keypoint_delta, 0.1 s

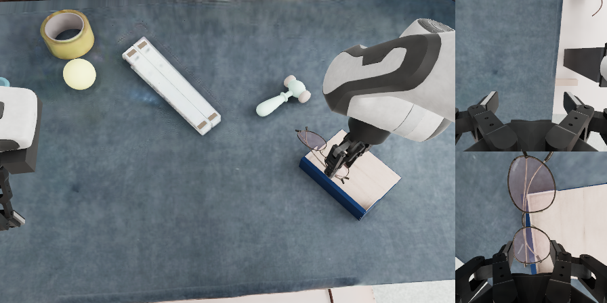R 224 782 400, -25 95 -18, 77 31 56, 46. L -286 558 247, 2 100 1, 11 1 -99, 85. Camera 865, 0 88 48, 100 0 0

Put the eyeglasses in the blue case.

R522499497533513520471488476
